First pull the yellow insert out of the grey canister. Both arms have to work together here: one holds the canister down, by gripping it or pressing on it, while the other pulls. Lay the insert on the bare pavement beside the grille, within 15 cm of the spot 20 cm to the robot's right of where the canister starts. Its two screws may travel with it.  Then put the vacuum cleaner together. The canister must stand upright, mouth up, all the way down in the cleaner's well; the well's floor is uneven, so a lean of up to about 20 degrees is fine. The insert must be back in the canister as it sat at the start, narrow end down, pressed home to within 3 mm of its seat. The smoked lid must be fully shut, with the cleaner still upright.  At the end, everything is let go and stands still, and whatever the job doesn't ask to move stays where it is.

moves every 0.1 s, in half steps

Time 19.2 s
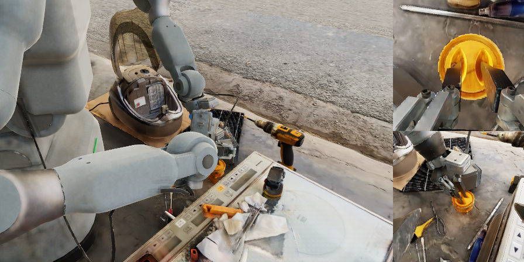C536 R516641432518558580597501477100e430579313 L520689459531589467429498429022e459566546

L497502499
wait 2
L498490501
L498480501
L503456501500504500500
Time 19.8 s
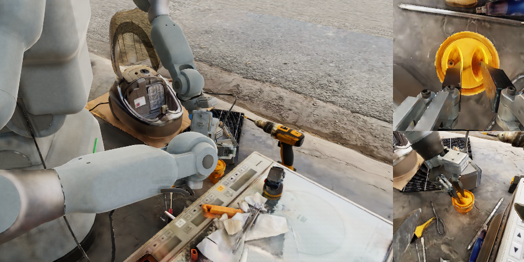C536 R516641432518558580597501477100e430579313 L519687459530589467429498430022e459564548

L506436499
L508420507499514498500
L503412516499522498500e504422531
L509438545501524497500e502424530
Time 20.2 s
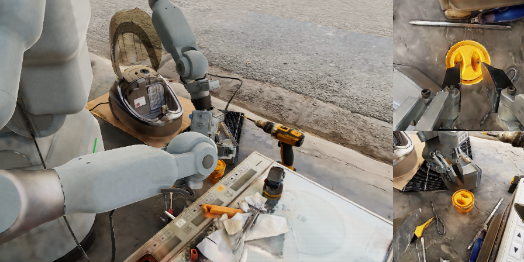C536 R516641432518558580597501477100e430579313 L519672461527589463421498439022e458554553

L508466561501524497500
L506494575504520498507
L509502578504518498507
L509504578502518499508
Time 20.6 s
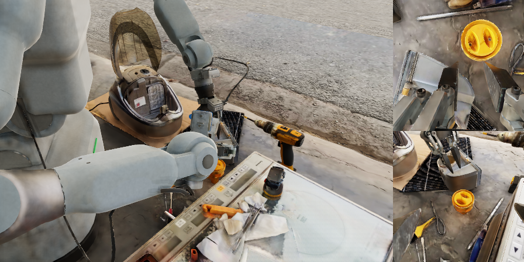C536 R516641432518558580597501477100e430579313 L518670474521589459412499453028e456545557

L510504580502518499500
L516506579502518499506
L520506577504518498500
L530506570504514498507
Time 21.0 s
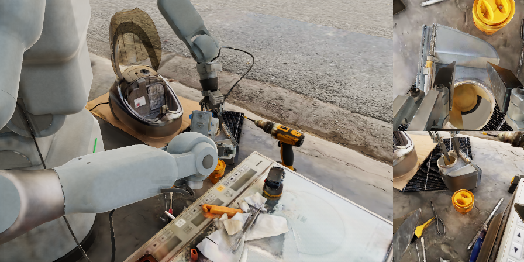C536 R516641432518558580597501477100e430579313 L520672488515589457406500466035e456542558

L535504557502510499505
L535504543502508499500
L521502525
L520500517502502499505
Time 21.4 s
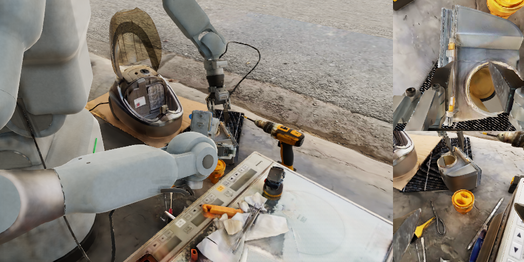C536 R516641432518558580597501477100e430579313 L525672496513589457405500470039e458542557

L520500513500504500505
L522500514
L520502513502502499500
L513502509
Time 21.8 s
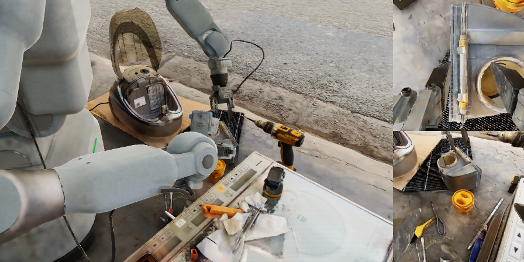C536 R516641432518558580597501477100e430579313 L528672498513590457404500472043e459542555

L513502509e501510497
L514502511500502500500e501512497
L515502508
L511500504
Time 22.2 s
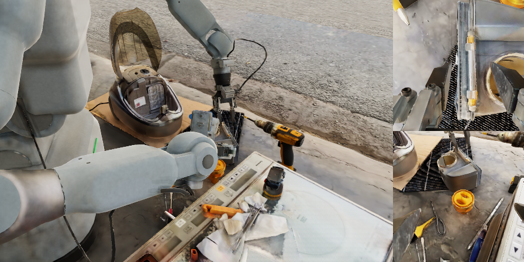C536 R516641432518558580597501477100e430579313 L531673500512590457404500473043e460544555

hold
hold
hold
L503504496
L504508494500498500500
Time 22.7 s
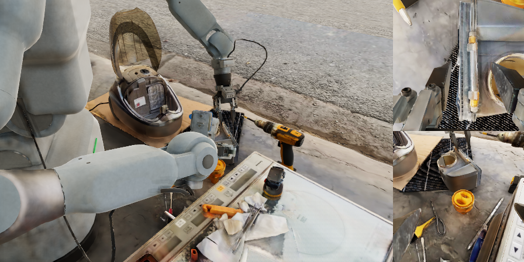C536 R516641432518558580597501477100e430579313 L531673499512590457404500473043e460544554

L505518491500496500500
L505524488502494499500
L503516492
L501512493
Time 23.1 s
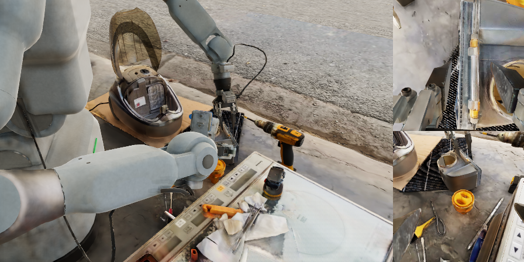C536 R516641432518558580597501477100e430579313 L532677498513590458404501471043e461547553

L504514494
L503516492
L503510496
L505508497
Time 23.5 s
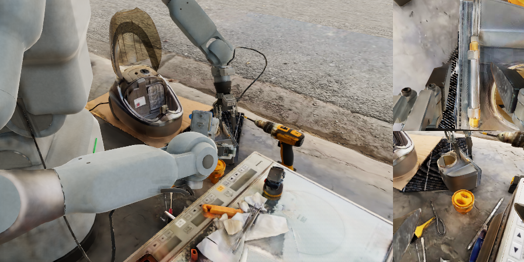C536 R516641432518558580597501477100e430579313 L532680496513590458404501471043e462548551

L505510496
L504512494
L502512495
L504506498500500500460
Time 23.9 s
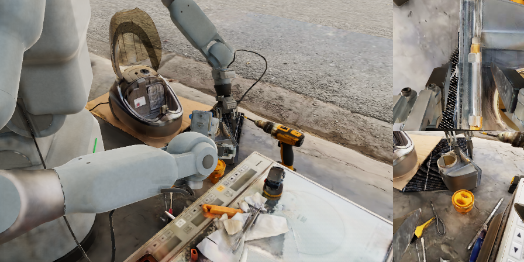C536 R516641432518558580597501477100e430579313 L532682495513590458404501471038e463550550

L502502499500500500460
L502500499500500500468
L502500499500500500477
L502500499500500500477
L500500500500500500477
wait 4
L498492501
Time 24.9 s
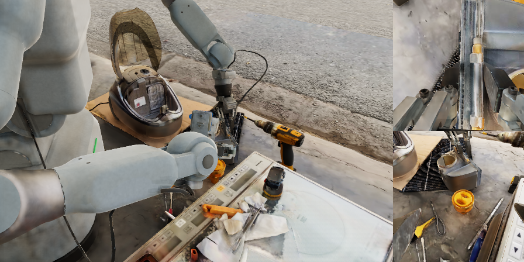C536 R516641432518558580597501477100e430579313 L532682495513590459404501471024e463549550

L494482501
L486458503498496501490
L487434504499490498490
L482408504498480496490
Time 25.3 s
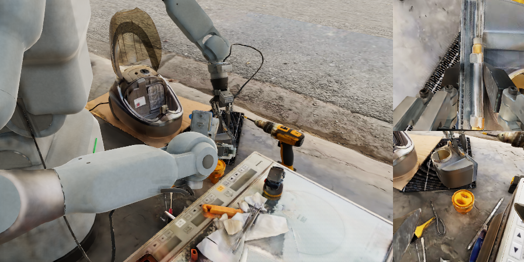C536 R516641432518558580597501477100e430579313 L528674498515591461407500464024e457544556

L474390497496474497490
L470382493494472496490
L471378490496474495490e407462555
L468384494496472497490e407470546
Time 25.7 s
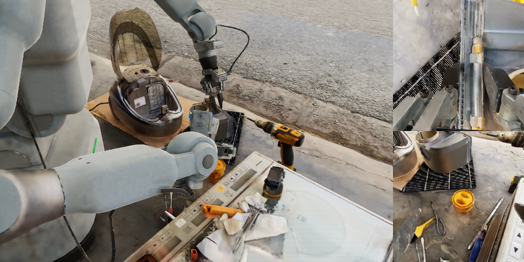C536 R516641432518558580597501477100e430579313 L521654501524591465417500445024e440535568

L470388493496472495490
L467406501497472495490
L462422510497470495490
L456442519496468497490
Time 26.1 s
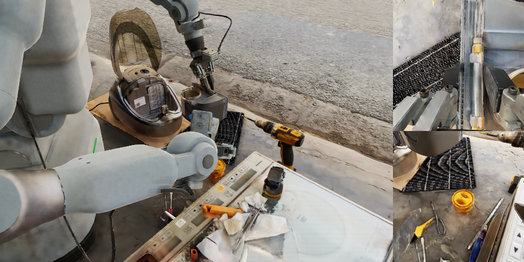C536 R516641432518558580597501477100e430579313 L514638504532590471432501426024e422531574

L453456523498470496490
L454474529498470496490
L451486531498470496490
L448492535498468496490
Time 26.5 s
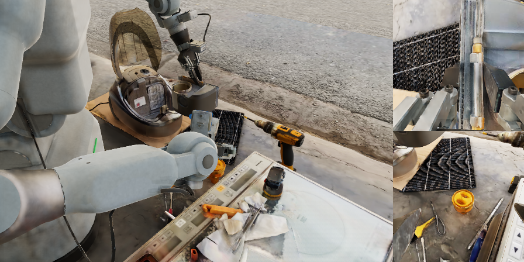C536 R516641432518558580597501477100e430579313 L504634512540589480452501412024e405530575

L447494533498468496490
L446496531497470499490
L447496533497470499490
L449496536499468498490
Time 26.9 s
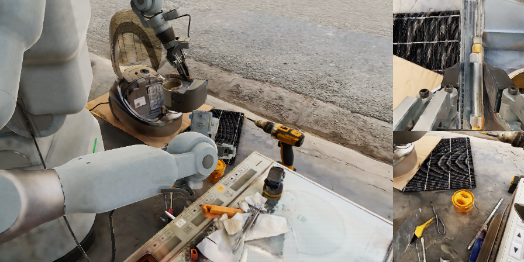C536 R516641432518558580597501477100e430579313 L494634521544589489474501403024e389529574

L449496536499468498490
L448496535498468496490
L449496536498468496490
L447498537499468498490
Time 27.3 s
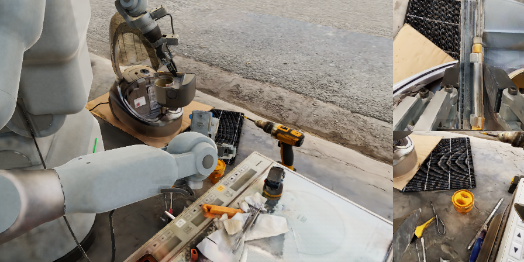C536 R516641432518558580597501477100e430579313 L483634530546589500498501400024e375527570

L449498536499468498490
L449498536499468498490
L447498537497468499490e455470477
L448496539499468498490e460466477
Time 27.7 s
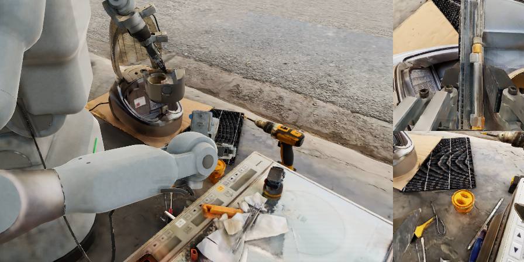C536 R516641432518558580597501477100e430579313 L472635539546588510522500402024e365523565

L447496542502470499490
L453496536499472498490
L460498528499476498490
L471498523499480498490
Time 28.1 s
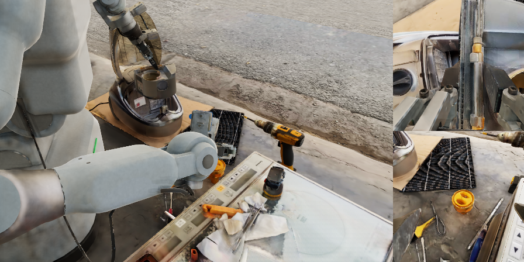C536 R516641432518558580597501477100e430579313 L463635547543588519540500408024e358519561

L486498512499488498490
L489496510499490498490
L488496512501490497490
L487496515502490499490
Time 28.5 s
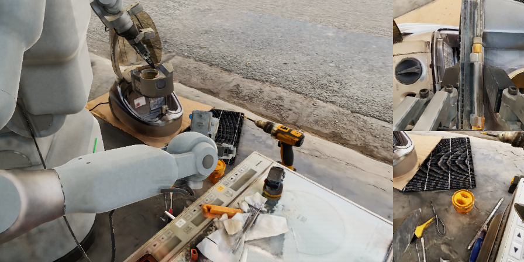C536 R516641432518558580597501477100e430579313 L460635550541588522547500412024e355518559

L489496510500492500490
L493494508499494498490
L494494510501494497490
L494496510501492497490e498488496
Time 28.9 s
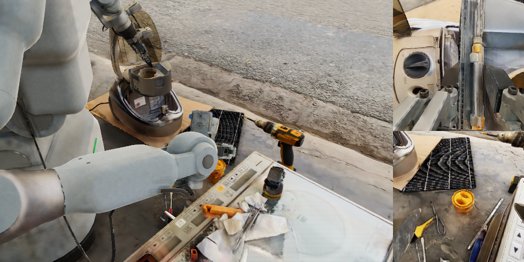C536 R516641432518558580597501477100e430579313 L457635552540588524552500415024e353518557

L493498508501492497490e499490498
L497496504
L503496501
L504496500
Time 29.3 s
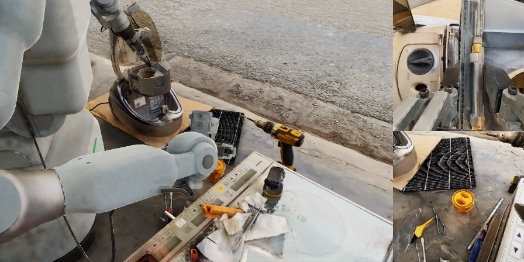C536 R516641432518558580597501477100e430579313 L456635553540588525554500416024e354517557

L505496502
L505496502
L504496500
L505496502
L505496502
L505504497
L508510494499498498490
L510526488499496498490
L514538487501494497490
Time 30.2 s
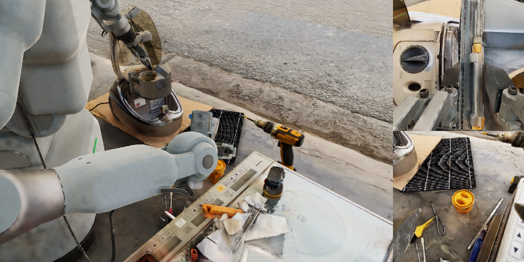C536 R516641432518558580597501477100e430579313 L456638552540588526556499417024e357518560

L508552489
L505562496
L501566502
L502566504
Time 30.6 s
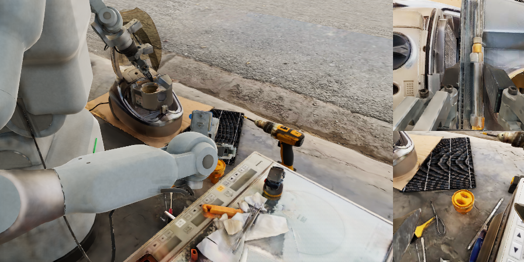C536 R516641432518558580597501477100e430579313 L457652550540588527557499418024e371523568

L504560503
L504550503
L503540501
L501522502
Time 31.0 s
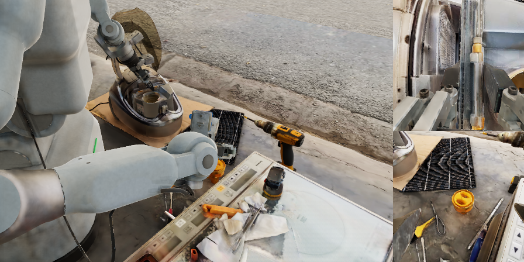C536 R516641432518558580597501477100e430579313 L457661550540588527557499418024e384527573

L501518502
L504518503
L504520500
L504516500
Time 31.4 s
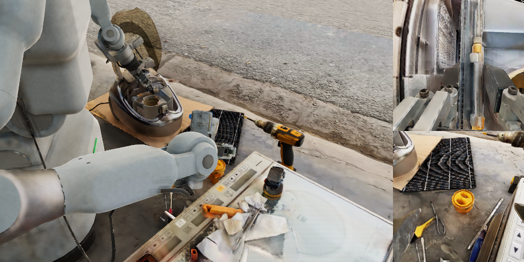C536 R516641432518558580597501477100e430579313 L457665551540588527557499418024e389528574

L504514500
L504512500
L504512500
L503512501
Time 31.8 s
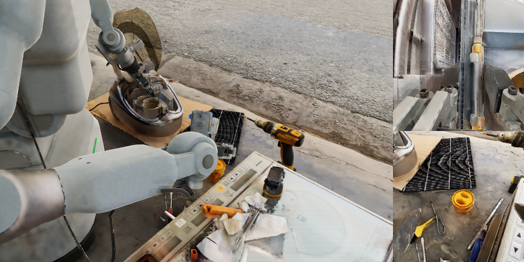C536 R516641432518558580597501477100e430579313 L457668551540588527557499418024e393530575

L503506501500500500514
L504500500500500500514
L504498500499500498512
L504498498
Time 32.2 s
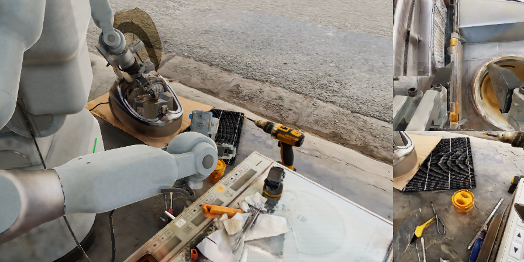C536 R516641432518558580597501477100e430579313 L458669550540588526557499418036e394530575

hold
hold
hold
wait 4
L502488499
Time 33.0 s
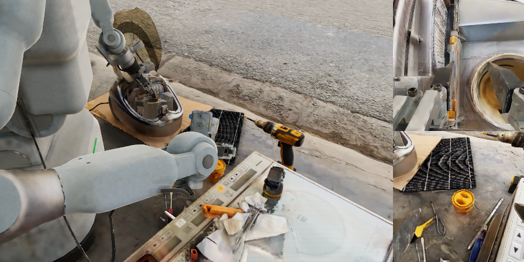C536 R516641432518558580597501477100e430579313 L458668551540588526557499418036e393530574

L500478500
L505458493
L512444483
L532440460499502498500
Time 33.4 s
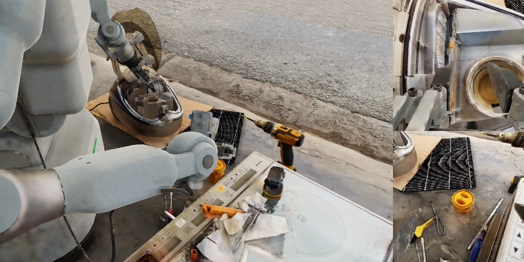C536 R516641432518558580597501477100e430579313 L459660549539588527557500418036e385527573

L543444443
L549460436499510498500
L547474437499516498500
L542490441500518500500
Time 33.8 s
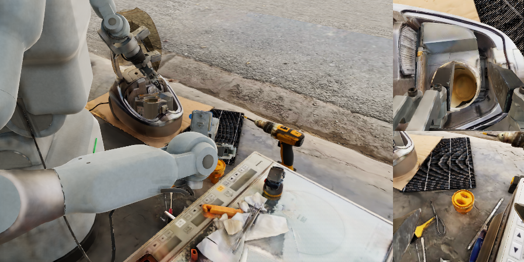C536 R516641432518558580597501477100e430579313 L467653537542588524551499414036e391529574

L543498439500522500500
L544504440498526501500
L543508443499526503500
L544510445501524502496
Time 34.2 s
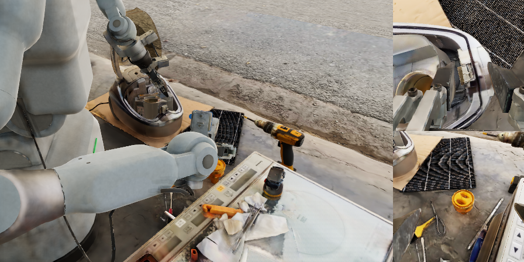C536 R516641432518558580597501477100e430579313 L475653525544588516537499407036e402532575

L544510445502526499500
L542512446500526500495e549526496
L540512445501526502500e544528494
L542512444500524500500
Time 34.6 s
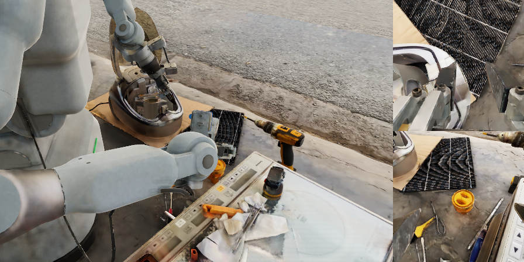C536 R516641432518558580597501477100e430579313 L485655512547588507516499401032e416537574

L542512444500526500500
L542514446501526502500
L545510447500524500500
L547510446500524500500
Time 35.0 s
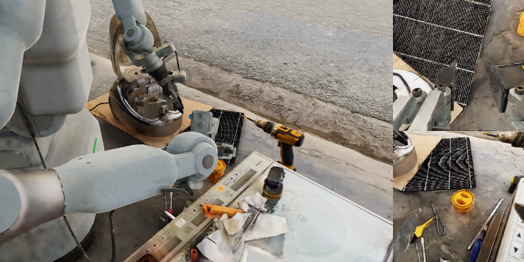C536 R516641432518558580597501477100e430579313 L492658499546589498498499400031e427540572

L543510448500526500500
L546510444500526500494e543522483
L545510447502524499494e542524481
L543512443500524500495
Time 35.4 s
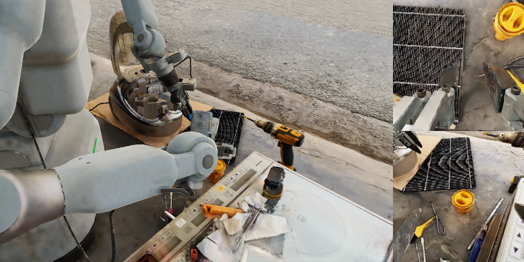C536 R516641432518558580597501477100e430579313 L501659487545589489479499402026e437544568

L542514446500526500500
L546514448500526500500
L546516448500526500500
L545524451502526499500
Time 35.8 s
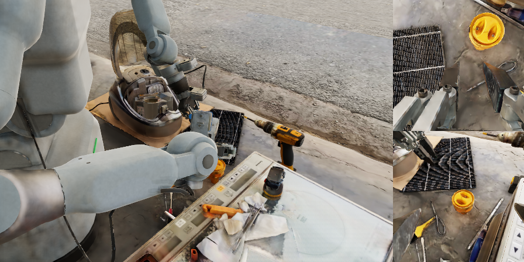C536 R516641432518558580597501477100e430579313 L508663475542589480460498408025e448546562

L542534455502526499500e542526468
L538544459503526501500e538530468
L532552464501524502500
L529550468501522502500
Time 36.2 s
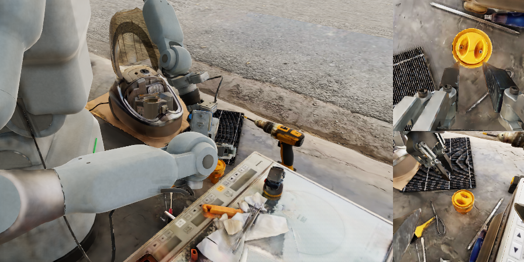C536 R516641432518558580597501477100e430579313 L515670465537589472443498418025e456551555

L522546480503518501500
L516540483503514501500
L508526494501508502500
L507520492500506500500
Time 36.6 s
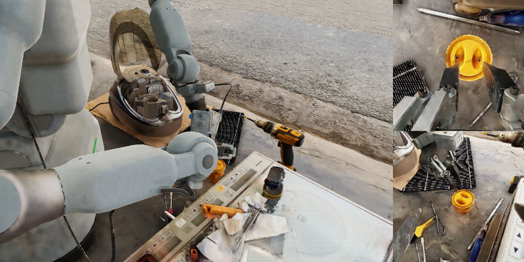C536 R516641432518558580597501477100e430579313 L518676462534589469436498423025e461553551

L507522492500508500500
L505522488501508502500
L506518495501506502500
L503516492
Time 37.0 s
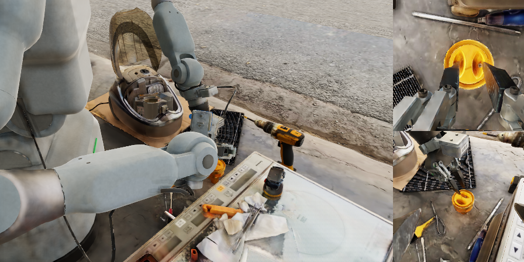C536 R516641432518558580597501477100e430579313 L520679460532589468432498427025e464554548

L502516495502504499500
L503516492500506500500
L503516492501506502500
L503512496
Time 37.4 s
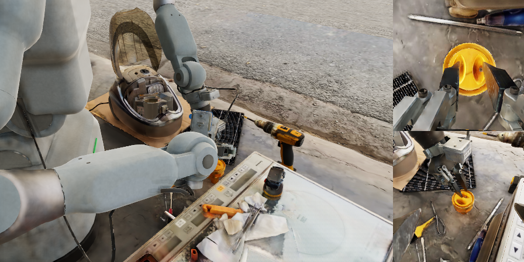C536 R516641432518558580597501477100e430579313 L521681458531589467429498429025e465555546

L496506497
L496504500
L496504500
L496504500
L496504500
L496504500
L498504501
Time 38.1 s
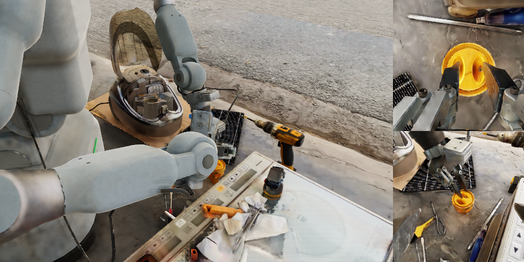C536 R516641432518558580597501477100e430579313 L520682458531589467429498429025e466555546

hold
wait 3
L499506498
L500512500
L500520500
